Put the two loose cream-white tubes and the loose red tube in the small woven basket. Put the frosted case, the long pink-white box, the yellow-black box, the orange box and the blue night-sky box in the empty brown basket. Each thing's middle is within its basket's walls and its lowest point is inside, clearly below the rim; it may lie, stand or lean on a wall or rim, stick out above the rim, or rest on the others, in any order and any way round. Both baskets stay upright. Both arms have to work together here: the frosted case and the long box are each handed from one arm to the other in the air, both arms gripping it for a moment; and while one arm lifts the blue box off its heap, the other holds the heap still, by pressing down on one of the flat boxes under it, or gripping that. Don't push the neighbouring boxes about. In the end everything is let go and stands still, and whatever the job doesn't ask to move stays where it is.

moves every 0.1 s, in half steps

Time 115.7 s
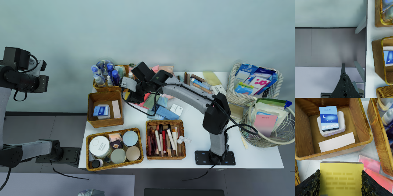C562 R479700358439579505512503599050 L394668352500592539600499500000

R335502433499448513500
R343508434500454511500
R376534444497466507500
R410562450495474502500
R435574474497490501500
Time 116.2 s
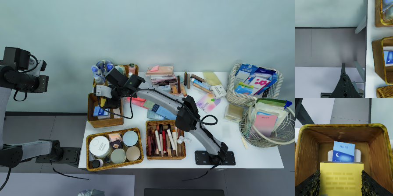C562 R448708351435576493489501599050 L394668352500592539600499500000

R433568499504502506500
R436550501507504509500
R437532499508502512500
R450504494505500513500
R462488492505500513500
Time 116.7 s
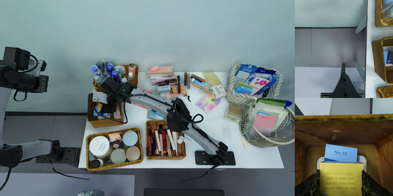C562 R442722351436576494490500600050 L394668352500592539600499500000

R483494504501502507514
R499512513500504500511
R524470495496496500506
R543428475491486500500
R573380477493490501500
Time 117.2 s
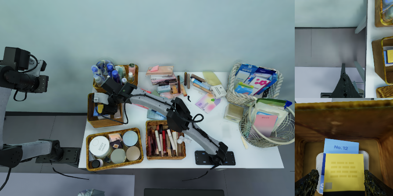C562 R443724351438578493491502600061 L394668352500592539600499500000

R588320484495492507500
R622324494497512507494
R648362501495528502494
R667422523493552495488
R652446557501570498488
